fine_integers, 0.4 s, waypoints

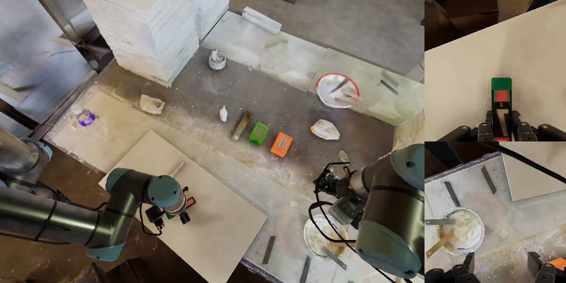R 475 -377 272, 0 0 -100, 35 94 0, 72. L 271 10 41, 0 0 -100, 47 88 0, 27. Camera 226 -151 907, 36 20 -91, 49 -87 0
47490,-37679,27235,5542,30899,63,7241,27091,1021,4074,7619,30440,7,2654

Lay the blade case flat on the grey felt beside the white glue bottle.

47496,-37680,27241,5547,30895,65,7241,27106,951,5603,7635,30413,-50,0
